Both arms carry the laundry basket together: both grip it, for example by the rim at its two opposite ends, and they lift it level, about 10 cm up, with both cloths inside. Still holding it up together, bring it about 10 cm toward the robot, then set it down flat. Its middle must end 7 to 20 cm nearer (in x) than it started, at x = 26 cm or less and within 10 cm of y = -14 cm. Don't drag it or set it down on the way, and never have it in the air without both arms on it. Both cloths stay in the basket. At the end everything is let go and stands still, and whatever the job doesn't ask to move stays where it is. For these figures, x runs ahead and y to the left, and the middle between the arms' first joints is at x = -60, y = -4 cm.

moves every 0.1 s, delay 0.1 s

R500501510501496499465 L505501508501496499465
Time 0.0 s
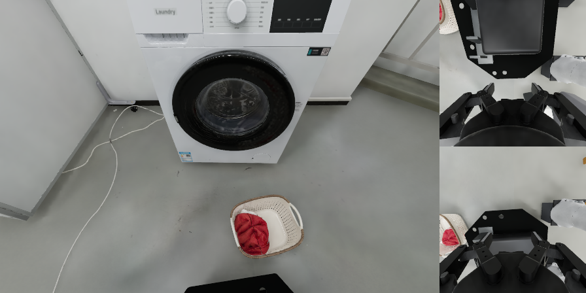C553 R575634177499600498497498400085e572549060 L450635178501600498499498400085e447549062

R501501519502493499465 L509501516502493499465
R502504546505484497468 L522504537504484497469
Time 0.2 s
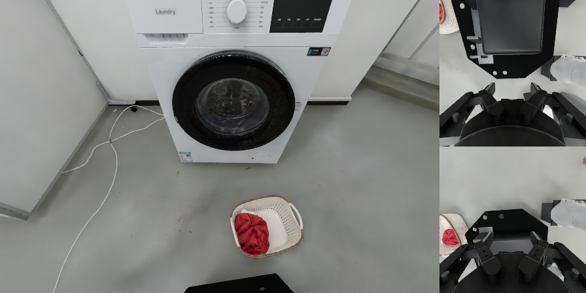C553 R575633177499600499498499400077e572548060 L450635179501600499500499400076e447549062

R504508568506476496478 L535508556505476495478
R505515587507469495488 L545514572505469494488
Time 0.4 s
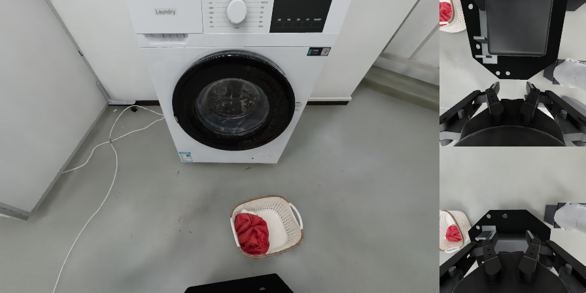C553 R575633183500600503505503400057e572547063 L452634183503600503508503400057e447548064

R505521598506466494500 L549520581504466493500
R507526604506464493500 L550525585504464492500
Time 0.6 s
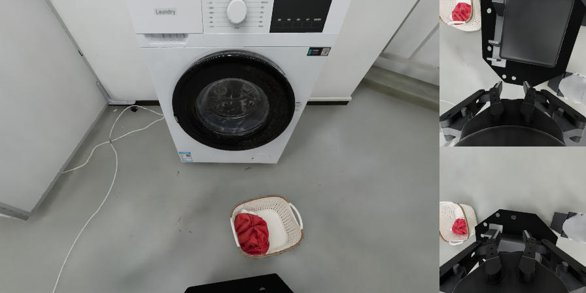C553 R575633194502600509520508402050e573544072 L459635193505600509523507403049e449546070

R507529605506464493500 L550528586504463492500
R507532605507463493500 L550531586504463491500
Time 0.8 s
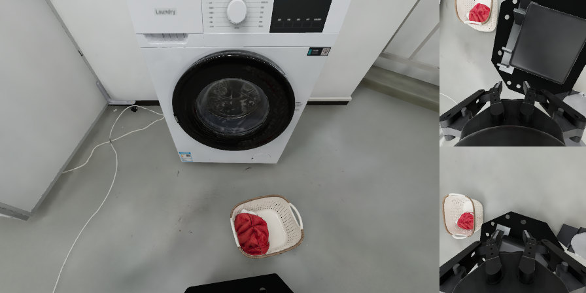C553 R576636208503599514537512408050e574542084 L466637204506599514540510409049e450543081

R507533605507463493500 L551532585505463491500
R507535604508463492500 L551534585506463491500
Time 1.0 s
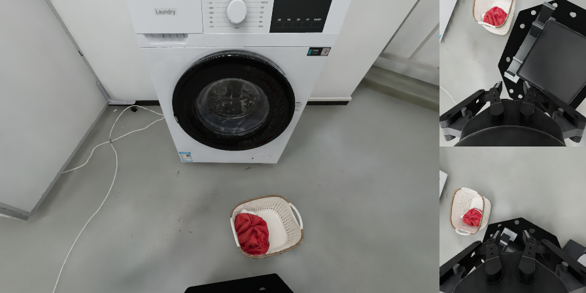C553 R577640222503598519554514417050e574541098 L473641216507598519556512418049e452541093

R506537603508464493500 L549537585506463492500
R504541602508464494500 L547540585506463492500
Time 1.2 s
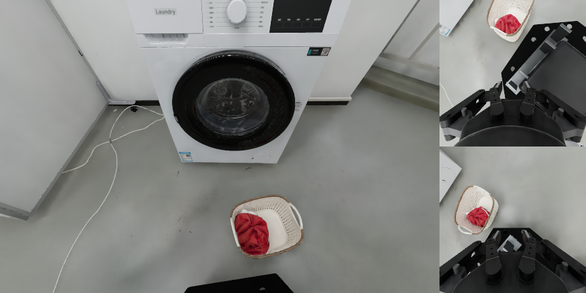C553 R578644236503597524569515429050e573543110 L480645227507597524571512430049e453542104

R504543602509464494500 L547543585507463492500
R505547601509464494500 L546547585507463492500
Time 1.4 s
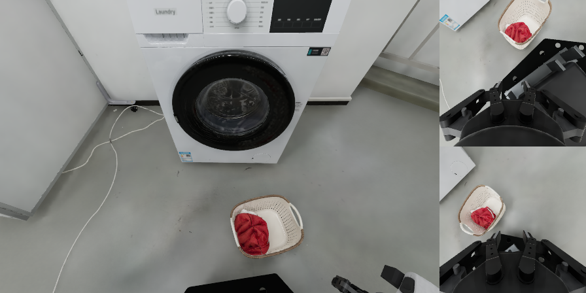C553 R578649249501596528581516444050e573546123 L487650237505596529582513445049e453544116

R506550601510464494500 L547550585507463491500
R506554599510463494500 L545555584508464492500
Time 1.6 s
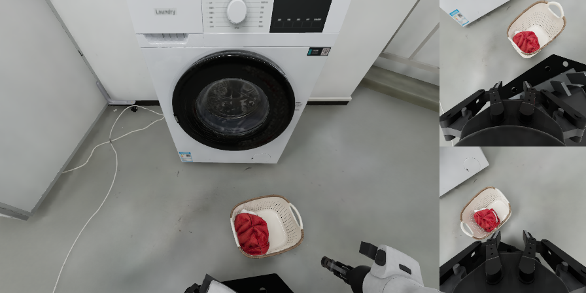C553 R578655262499595532590515460050e573552134 L493655248502594533592511462049e454548128

R505557598510463495500 L543558584508464492500
R504561594510464496500 L538562582509464493500
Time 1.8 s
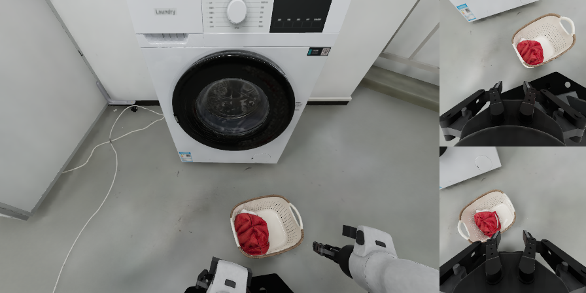C553 R579662275496593536597513479050e575559145 L499662258500593537598508479049e457554140

R503563591511465496500 L534564581509465494500
R503560580510471498500 L526561572509470496500
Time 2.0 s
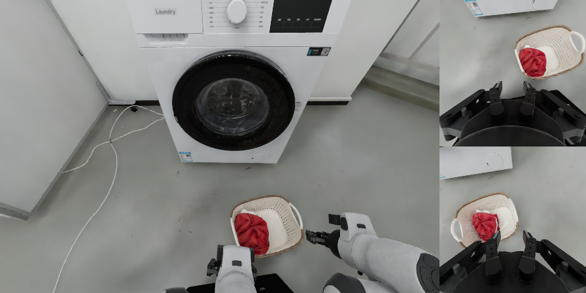C553 R580671286492592538599510497050e578569155 L504670267497592539600504498049e462562149

R502556569510476499500 L519556563508475497500
R502543553507485499500 L512543549507484499500
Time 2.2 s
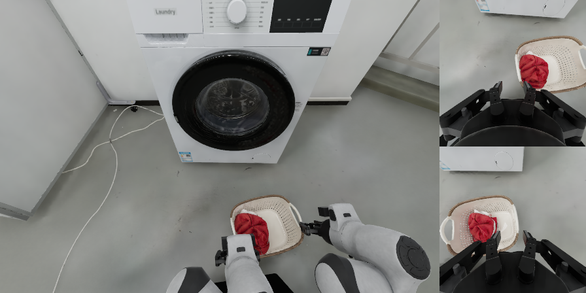C553 R580679296487591540599508513050e582580163 L507679276493591541599501513049e468571157

R501531540505491500500 L506530538505491500500
R500516527503495500500 L503516527504495501500
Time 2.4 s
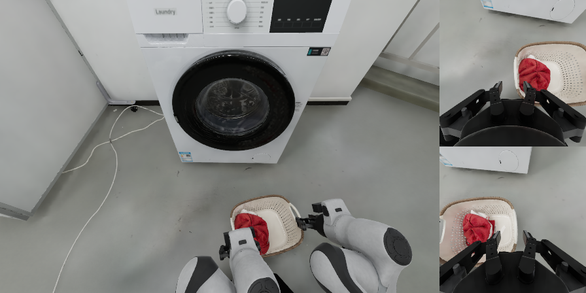C553 R580686302485590542598507520050e584589168 L509686281491590542598500521049e472578161

R499506517502497500500 L501506519503497501500
R499501510 L501501514503498501500
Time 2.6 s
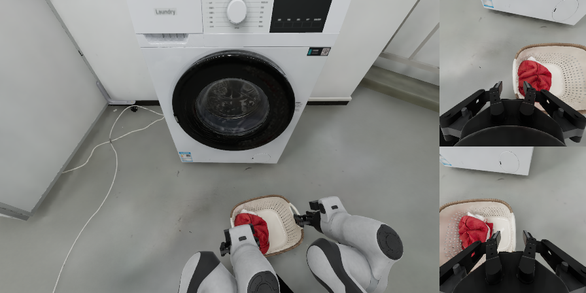C553 R581689306484589543597507522050e584594170 L509689284491590543597499523049e473582163

R499500505 L501500509502498502500
R499502503 L501501507
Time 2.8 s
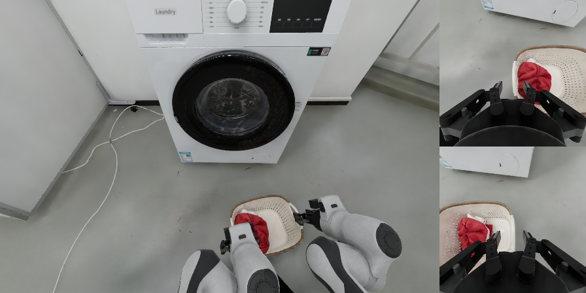C553 R581688307484588544597507522050e584595170 L509689285491589544597499523049e473582164

R499504502 L500502506
R499504501 L500503505
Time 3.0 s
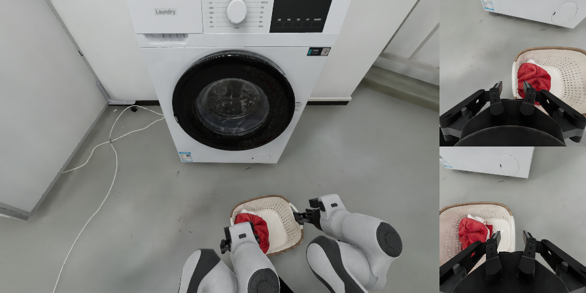C553 R580688307484588544597507522050e584596170 L510688286490589544597499523049e473583164

R500504501 L500503503
R500503501 L500502502
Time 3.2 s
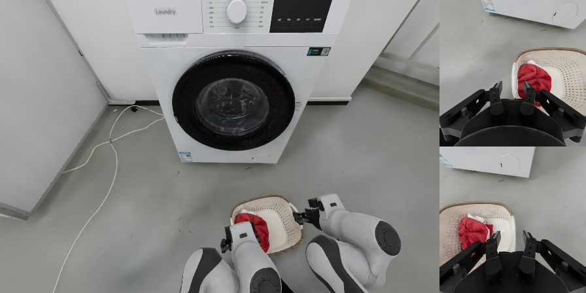C553 R580689308484589543597507523050e584596170 L510689287489589544597500524049e474583164

R501501500
hold
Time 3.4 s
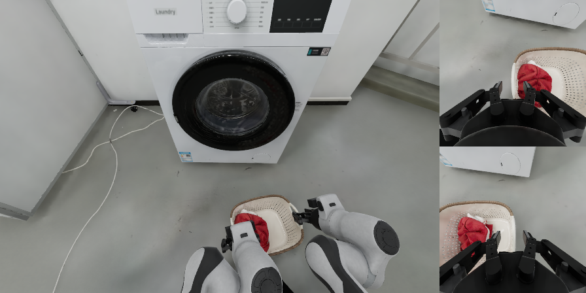C553 R580689308484589543597507523050e584597171 L510689287488589545597500524049e474584164

hold
hold
